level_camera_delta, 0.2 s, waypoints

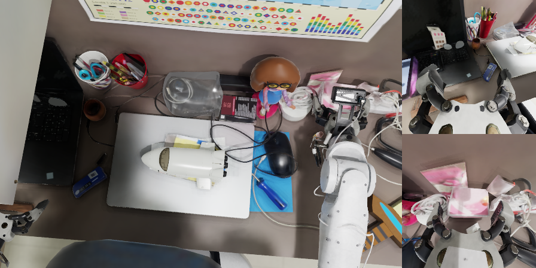R 353 950 323, 15 43 89, 99 -7 -13, 119. L -404 879 87, 32 26 91, 94 2 -33, 120. Camera 1029, 0 97 24, 100 0 0

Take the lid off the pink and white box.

R500500500500500500488
